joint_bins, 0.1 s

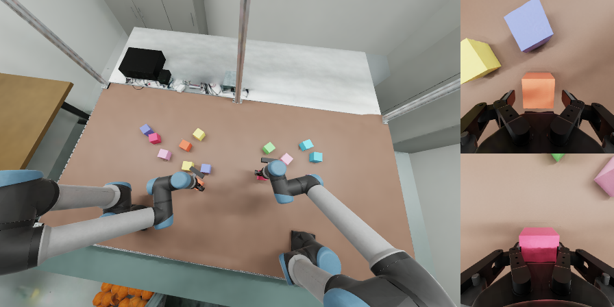R joints -158 -77 124 -137 -90 20, 384 -233 76, 1 0 -100, 3 -100 0, 49. L joints -250 -84 132 -139 -90 -44, 263 193 72, 0 0 -100, -44 -90 0, 85. Camera 250 -34 959, 27 4 -96, 15 -99 0

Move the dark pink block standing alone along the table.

128 131 129 124 128 128 28 128 131 129 124 128 128 254
